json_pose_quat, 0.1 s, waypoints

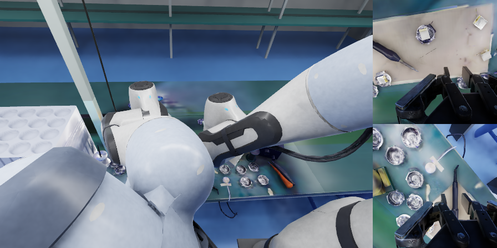R 303 -132 100, -6 -8 -100, -79 61 0, 34. L 370 120 103, 0 0 -100, 4 100 0, 30. Camera -87 10 742, 71 -4 -70, -2 -100 4
{"right": {"position": [0.303, -0.132, 0.100], "rotation": [0.045, 0.438, -0.897, 0.021], "gripper": 0.034}, "left": {"position": [0.370, 0.120, 0.103], "rotation": [0.001, 0.019, 1.000, 0.002], "gripper": 0.030}}

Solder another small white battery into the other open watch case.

{"right": {"position": [0.305, -0.130, 0.097], "rotation": [0.046, 0.438, -0.898, 0.020]}, "left": {"position": [0.370, 0.120, 0.104], "rotation": [0.000, 0.017, 1.000, 0.001]}}
